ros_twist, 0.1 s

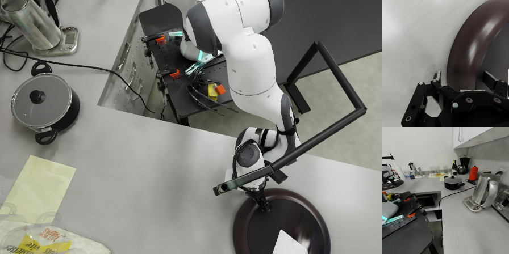R 700 -48 32, 40 11 -91, 88 25 41, 87. Camera 639 -290 1005, -30 13 -95, 38 92 0

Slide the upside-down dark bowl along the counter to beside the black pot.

twist: {linear: {x: -0.002, y: -0.003, z: -0.001}, angular: {x: -0.02, y: -0.04, z: 0.01}}
gripper: {position: 0.088}
